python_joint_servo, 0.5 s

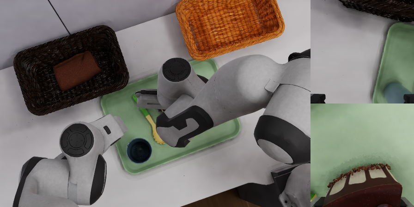R joints 24 35 13 -136 10 163 93, 345 -34 53, -21 8 -97, -37 -93 1, 57. L joints -19 -8 -4 -169 -2 161 8, 303 203 189, 0 0 -100, 26 -97 0, 77. Camera 208 71 1427, 12 -5 -99, -32 -95 1
right.servo_j([0.415, 0.619, 0.235, -2.367, 0.173, 2.843, 1.619])
right.gripper.move(0.057)
left.servo_j([-0.336, -0.132, -0.075, -2.948, -0.027, 2.812, 0.143])
left.gripper.move(0.077)

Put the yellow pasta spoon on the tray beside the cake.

right.servo_j([0.438, 0.656, 0.225, -2.349, 0.186, 2.880, 1.650])
right.gripper.move(0.078)
left.servo_j([-0.326, -0.147, -0.088, -2.953, -0.039, 2.806, 0.151])
left.gripper.move(0.078)
